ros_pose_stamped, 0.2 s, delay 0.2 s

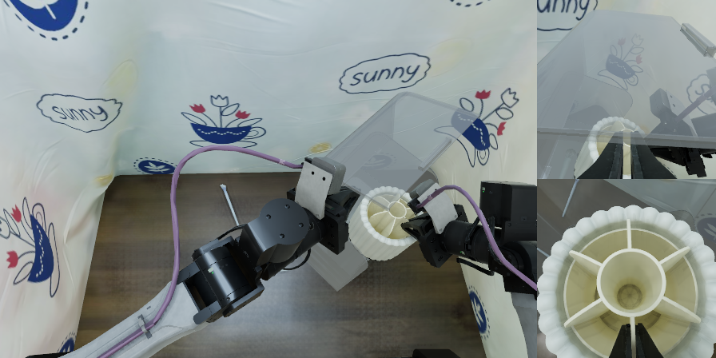R 264 -249 311, 48 41 -78, 61 -79 -4, 2. L 274 -105 451, 58 -79 -20, -67 -60 45, 5. Camera 60 40 938, 45 -3 -89, -3 -100 2
right_pose: {position: {x: 0.2644, y: -0.2485, z: 0.3114}, orientation: {x: -0.896, y: -0.295, z: -0.307, w: 0.125}}
right_gripper: {position: 0.0020}
left_pose: {position: {x: 0.2739, y: -0.1054, z: 0.4508}, orientation: {x: 0.752, y: -0.178, z: 0.481, w: 0.413}}
left_gripper: {position: 0.0046}

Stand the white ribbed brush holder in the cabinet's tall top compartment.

right_pose: {position: {x: 0.3129, y: -0.2190, z: 0.2979}, orientation: {x: -0.879, y: -0.339, z: -0.313, w: 0.125}}
right_gripper: {position: 0.0000}
left_pose: {position: {x: 0.2739, y: -0.1053, z: 0.4506}, orientation: {x: 0.753, y: -0.178, z: 0.481, w: 0.413}}
left_gripper: {position: 0.0048}
